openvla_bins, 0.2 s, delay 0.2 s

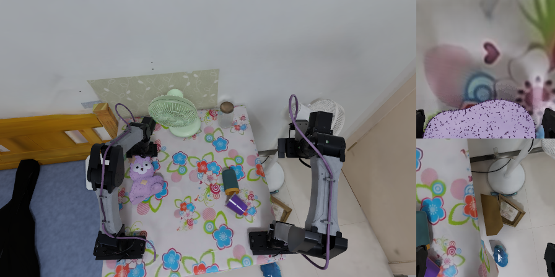R 308 38 811, -2 8 100, 100 0 2, 90. L -331 87 1100, -28 49 83, 95 -1 33, 88. Camera 1312, 0 -53 -85

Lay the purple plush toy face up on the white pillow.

128 128 128 128 128 128 255 127 131 127 129 128 128 255
